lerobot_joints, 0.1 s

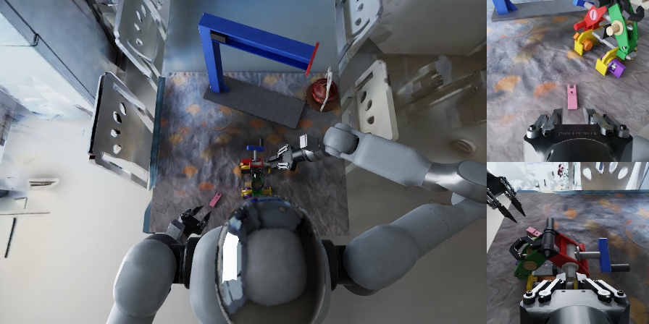R joints 7 32 -74 110 44 -16 -35, 346 -46 110, -2 69 -72, 100 2 -1, 17. L joints -40 71 139 -136 -1 18 22, 190 177 47, 60 -38 -70, -53 -85 0, 35. Camera -8 28 1217, 31 1 -95, 2 -100 -1
{"right_j1.pos": 6.8, "right_j2.pos": 32.1, "right_j3.pos": -74.1, "right_j4.pos": 110.0, "right_j5.pos": 44.3, "right_j6.pos": -16.4, "right_j7.pos": -34.7, "right_grip.pos": 16, "left_j1.pos": -40.4, "left_j2.pos": 71.1, "left_j3.pos": 138.9, "left_j4.pos": -136.2, "left_j5.pos": -1.1, "left_j6.pos": 18.2, "left_j7.pos": 21.9, "left_grip.pos": 34}

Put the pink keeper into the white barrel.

{"right_j1.pos": 6.8, "right_j2.pos": 32.1, "right_j3.pos": -74.1, "right_j4.pos": 110.0, "right_j5.pos": 44.3, "right_j6.pos": -16.4, "right_j7.pos": -34.7, "right_grip.pos": 0, "left_j1.pos": -40.4, "left_j2.pos": 69.9, "left_j3.pos": 139.7, "left_j4.pos": -135.7, "left_j5.pos": -1.9, "left_j6.pos": 18.0, "left_j7.pos": 20.2, "left_grip.pos": 34}
